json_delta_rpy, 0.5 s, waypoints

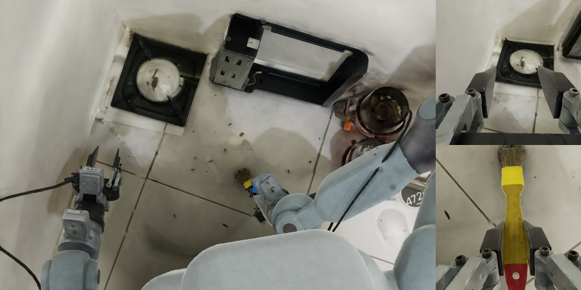R 210 -88 90, 21 9 -97, 43 -90 1, 18. L 348 239 292, 84 -22 -50, -25 -97 0, 42. Camera 106 40 1459, 19 -3 -98, -15 -99 0

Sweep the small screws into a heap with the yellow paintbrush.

{"right": {"position": {"x": 51.5, "y": 41.5, "z": 0.9}, "rotation": {"roll": 0.6, "pitch": 0.0, "yaw": -10.3}, "grip": 0.00}, "left": {"position": {"x": -0.2, "y": 0.2, "z": -0.2}}}
